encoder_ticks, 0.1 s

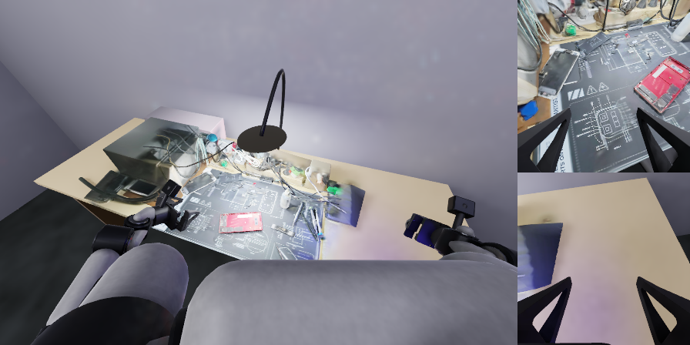R joints 47 21 56 -149 62 65 19, 313 -433 132, 61 -34 -71, -49 -87 -1, 89. L joints 41 48 34 -130 24 26 -45, 423 308 80, 64 -47 -61, -59 -81 0, 89. Torso joints 654. Base. Camera 63 61 632, 69 0 -72, 0 -100 1
2579,2291,2690,350,2750,2787,2266,89,2519,2596,2436,568,2318,2344,1539,89,654,0,0,2048

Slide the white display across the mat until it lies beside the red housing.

2579,2291,2690,351,2750,2787,2266,89,2520,2596,2436,568,2318,2344,1539,90,654,8,-6,2051
